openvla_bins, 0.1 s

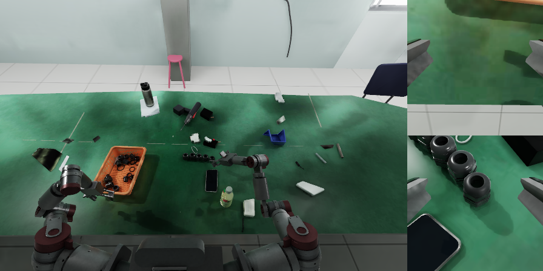R 77 152 1276, -49 4 87, 73 -52 44, 81. L -559 361 1053, -2 62 78, 100 0 2, 83. Camera 1164, 2 -64 -77

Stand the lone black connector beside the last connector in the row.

done
